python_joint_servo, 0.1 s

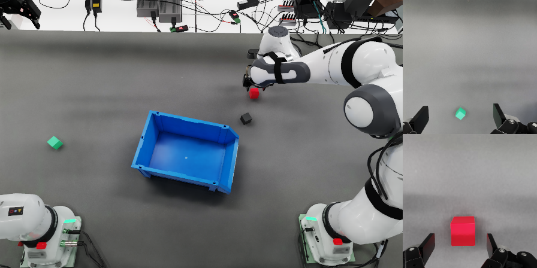R joints 16 32 5 -107 -5 138 24, 593 -294 56, -1 -1 -100, 2 -100 1, 73. L joints 7 10 -4 -87 2 94 0, 598 561 404, -6 2 -100, 3 -100 -2, 89. Camera -58 -3 1037, 39 -3 -92, -1 -100 3
right.servo_j([0.276, 0.561, 0.080, -1.865, -0.079, 2.405, 0.415])
right.gripper.move(0.073)
left.servo_j([0.119, 0.167, -0.073, -1.514, 0.037, 1.633, 0.004])
left.gripper.move(0.089)

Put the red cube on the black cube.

right.servo_j([0.272, 0.630, 0.079, -1.869, -0.091, 2.483, 0.405])
left.servo_j([0.127, 0.104, -0.071, -1.648, 0.034, 1.705, 0.030])
left.gripper.move(0.073)
